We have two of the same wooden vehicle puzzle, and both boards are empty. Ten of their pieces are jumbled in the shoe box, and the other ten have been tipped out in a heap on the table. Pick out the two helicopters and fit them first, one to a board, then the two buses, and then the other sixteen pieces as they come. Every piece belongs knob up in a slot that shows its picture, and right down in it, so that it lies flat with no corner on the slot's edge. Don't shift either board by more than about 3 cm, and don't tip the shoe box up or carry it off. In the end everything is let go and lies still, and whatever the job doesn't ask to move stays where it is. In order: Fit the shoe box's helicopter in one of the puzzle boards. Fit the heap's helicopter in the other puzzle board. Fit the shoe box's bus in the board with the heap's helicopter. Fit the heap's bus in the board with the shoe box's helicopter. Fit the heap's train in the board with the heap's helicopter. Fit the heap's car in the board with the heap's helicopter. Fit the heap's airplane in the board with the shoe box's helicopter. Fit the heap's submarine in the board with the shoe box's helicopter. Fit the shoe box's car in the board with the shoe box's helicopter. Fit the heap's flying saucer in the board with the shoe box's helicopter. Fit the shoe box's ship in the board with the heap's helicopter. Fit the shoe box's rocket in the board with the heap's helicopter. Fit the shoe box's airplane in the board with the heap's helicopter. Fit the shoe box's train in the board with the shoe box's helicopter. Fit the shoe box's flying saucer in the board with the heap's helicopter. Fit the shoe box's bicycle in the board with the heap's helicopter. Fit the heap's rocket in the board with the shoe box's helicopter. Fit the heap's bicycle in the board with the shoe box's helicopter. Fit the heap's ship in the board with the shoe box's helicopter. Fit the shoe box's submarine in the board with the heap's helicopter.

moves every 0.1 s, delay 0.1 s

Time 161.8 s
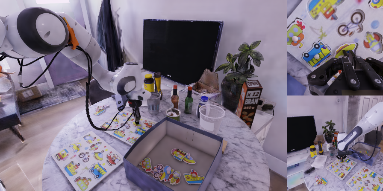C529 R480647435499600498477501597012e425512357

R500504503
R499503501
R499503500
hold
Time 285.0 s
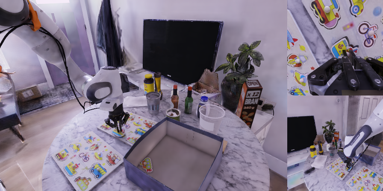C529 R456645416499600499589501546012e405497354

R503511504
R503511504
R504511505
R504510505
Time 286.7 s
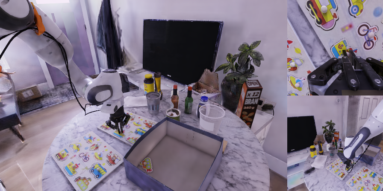C529 R457648418500600500589500546016e406499356

R499467499499500500509
R499435498500493501493
R497407495499486501492
R495408481500469503493
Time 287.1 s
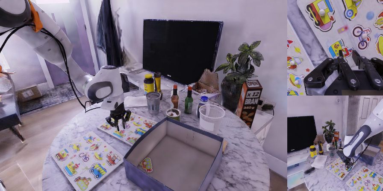C529 R458645420501600502588498548030e405497355

R492419466500455504500
R499447448501445504500
R508469438501440504500
R516483435502437503500
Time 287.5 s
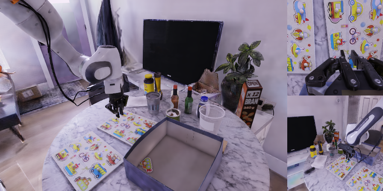C529 R460621417499600505558497582022e407482341

R522487437504436502500
R523488443506438501500
R515488458505454500500
R514487459506453499500
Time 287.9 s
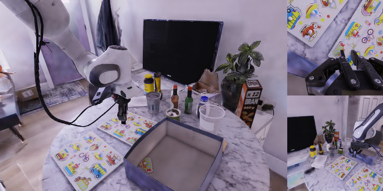C529 R469619401492600506500494600022e415476332

R514488460506450498500
R509489466505460498500
R515489461506456498500
R517489459507453498500
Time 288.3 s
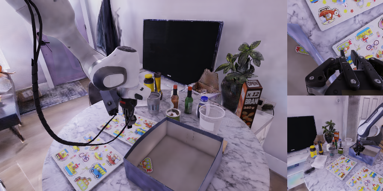C529 R475618392490599508457488589022e420474326

R512490465506461499500
R515489461507457499500
R515489460508453499500
R508490467507461500500
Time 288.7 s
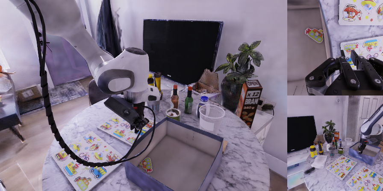C529 R482617383489599510423485562022e423473322

R511490463508457500500
R511498462508454499500
R507500469507463500500
R510509465508460499500
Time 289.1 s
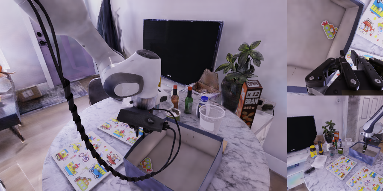C529 R489617373487598512404484521022e427473318

R506524471509457499500
R503539475510452498500
R496545487511448497500
R493546499512445496500
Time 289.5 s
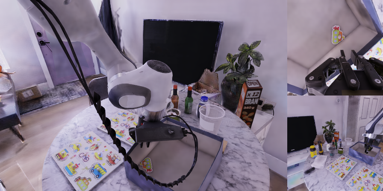C529 R492622366483597515403486482022e432474315

R492536508512449495500
R493527512512454495500
R497515509510465496500
R499506506508474496500
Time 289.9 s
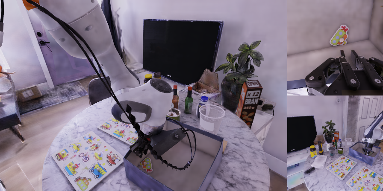C529 R489634366478596516425494434022e441480317

R501501502505485497500
R501499500502492498500
R501498498501496499500
R501499498
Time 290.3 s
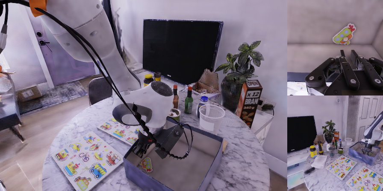C529 R488636368477596518440501420022e443482316

R500499498
R500499498
R500499498
R500499498
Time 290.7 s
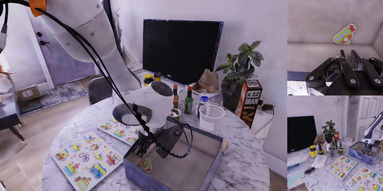C529 R488636368477596518441502419022e443482316

R500499498
R500499498
R500499498
R500499498
R500499498
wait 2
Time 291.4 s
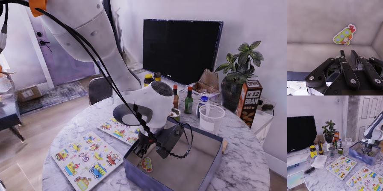C529 R489636367477596518442502419022e443482316

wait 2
R507512497499504500500
R516525495499508500500
R514528496499508501500
R510529500499507501500
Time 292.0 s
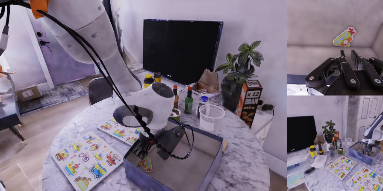C529 R490638366478596518440502420022e444483316

R505523504500505501500
R502517507500504501500
R500514508500504501500
R499514508500504501500
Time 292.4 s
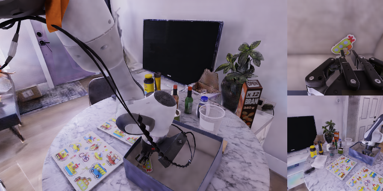C529 R491643364478596517439500421022e448487317

R499513507501504501500
R498513506501503501500
R499511506501503501500
R500509505501503500500
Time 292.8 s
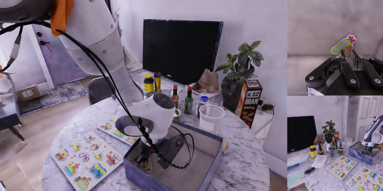C529 R490645365478596517439500421022e449488318

R501507505501503500500
R502506505501503500500
R501505505501503501500
R501505504501503501500
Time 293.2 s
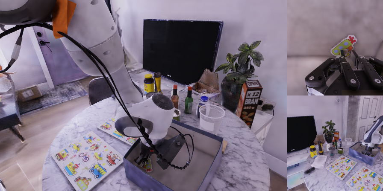C529 R490646365478596517439500421022e449488318

R501505504
R502504503
R502502503500501500478
R501501502500500500478
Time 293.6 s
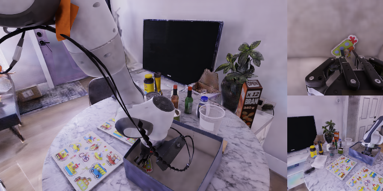C529 R490647366478596518437500423022e450489318

R500500501500500500481
R500499500500500500488
R502483498500500500488
R504468496500500500488
R507436493498505500490
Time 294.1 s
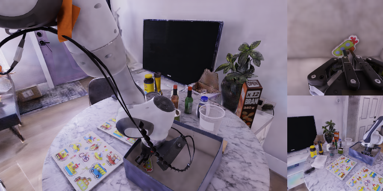C529 R491647366478596519436501423012e450490318

R508408488496510501490
R500396480492526501490
R490394473487539500490
R468415472486549500490
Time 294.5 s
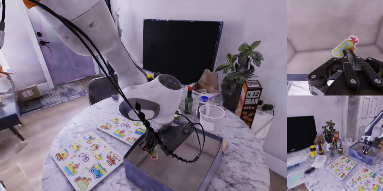C529 R498626367483596521425501434012e440479313

R452437474485554500490
R440461482488554499490
R449478485491541498490
R451487490492540497490
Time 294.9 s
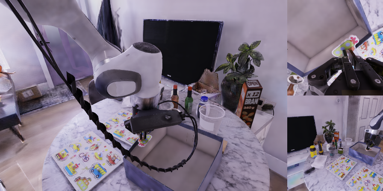C529 R489608364492598516402495479012e422466306

R463492490494531497490
R458492495495538496490
R450490501495546494490
R438493504497554493490
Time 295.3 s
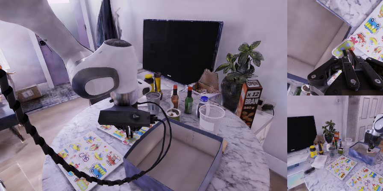C529 R478607365498599512401497514012e413463303

R428495505498560492490e455490479
R421507499500566490490e458492485
R416518493502571489490e463494493
R416537479505577487490e482499505
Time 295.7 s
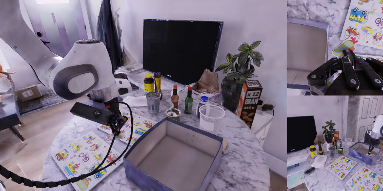C529 R464607369507599508415502553012e407461301

R416555466507582486490e511505515
R419572452510584485490e541513523
R418588440513587484490e566522533
R418598434515579486490e583531538
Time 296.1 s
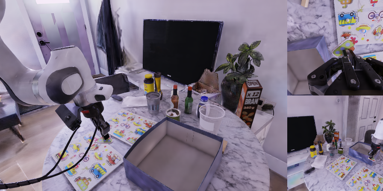C529 R454611367517599502438509578012e404461301

R418607429516572487490e600540543
R424607430516564489490e606545542
R431604432517556490490e610550539
R441593438517549491490e605548532
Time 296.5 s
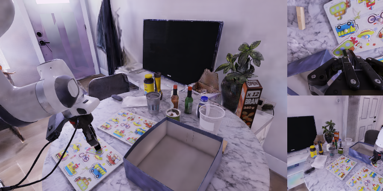C529 R447619362522597497458512590012e408462304

R452581447517543491490e598546525
R461567459518537492490e588542518
R470553472518530493490e576537512
R478540485518524495490e563531507
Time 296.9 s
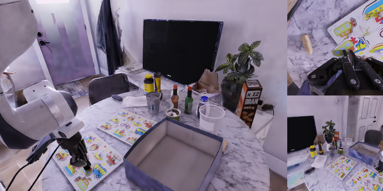C529 R437633349526596491481514597012e421468311

R486529495516519496490e548525503
R494519501512513498490e534518501
R501510503507508498490
R506505502504504497490
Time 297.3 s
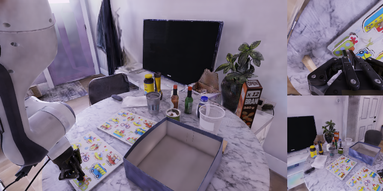C529 R430641347527596498497503600012e433473313

R508501500502502497490
R508500498501501496490
R509500496501500497490
R507500496
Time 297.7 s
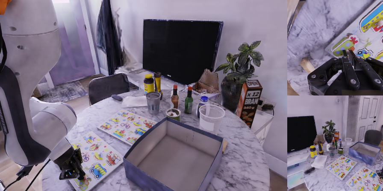C529 R431642348527596500500501600012e435475313

R504500496
R502500496
R499500497
R498500498
